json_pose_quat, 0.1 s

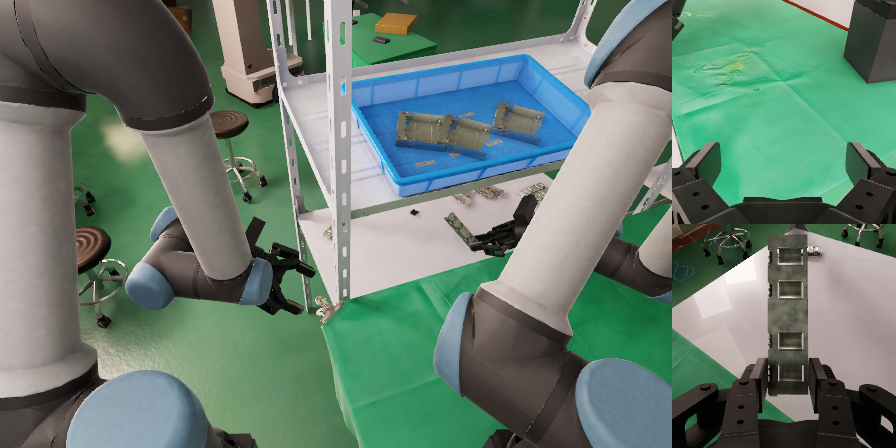R 560 -316 72, 42 67 -61, 82 -56 -6, 28. L 333 112 176, -18 -87 -47, -98 21 0, 85. Camera -161 44 798, 74 1 -67, -1 -100 -2
{"right": {"position": [0.560, -0.316, 0.072], "rotation": [0.227, -0.800, -0.408, -0.377], "gripper": 0.028}, "left": {"position": [0.333, 0.112, 0.176], "rotation": [0.401, 0.539, -0.665, 0.325], "gripper": 0.085}}

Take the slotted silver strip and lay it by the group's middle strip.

{"right": {"position": [0.657, -0.392, 0.064], "rotation": [0.212, -0.806, -0.337, -0.437], "gripper": 0.000}, "left": {"position": [0.333, 0.111, 0.175], "rotation": [0.401, 0.540, -0.665, 0.326]}}
